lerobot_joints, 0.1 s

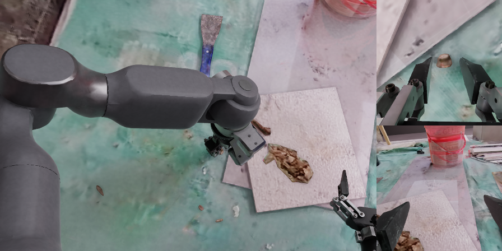R joints -101 76 34 128 13 -12 -1, 417 -216 193, 95 14 -26, 15 -99 0, 88. L joints -14 -64 76 -87 2 24 63, 443 84 14, 1 1 -100, -81 58 0, 33. Camera 93 59 1028, 36 11 -93, 30 -96 0
{"right_j1.pos": -100.7, "right_j2.pos": 75.9, "right_j3.pos": 34.1, "right_j4.pos": 128.3, "right_j5.pos": 12.8, "right_j6.pos": -12.1, "right_j7.pos": -1.2, "right_grip.pos": 100, "left_j1.pos": -13.6, "left_j2.pos": -63.7, "left_j3.pos": 76.1, "left_j4.pos": -86.7, "left_j5.pos": 2.1, "left_j6.pos": 24.4, "left_j7.pos": 62.6, "left_grip.pos": 38}

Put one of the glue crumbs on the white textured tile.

{"right_j1.pos": -100.7, "right_j2.pos": 75.9, "right_j3.pos": 34.1, "right_j4.pos": 128.3, "right_j5.pos": 12.8, "right_j6.pos": -12.1, "right_j7.pos": -1.2, "right_grip.pos": 100, "left_j1.pos": -13.3, "left_j2.pos": -63.9, "left_j3.pos": 76.2, "left_j4.pos": -86.1, "left_j5.pos": 2.2, "left_j6.pos": 24.2, "left_j7.pos": 62.4, "left_grip.pos": 37}
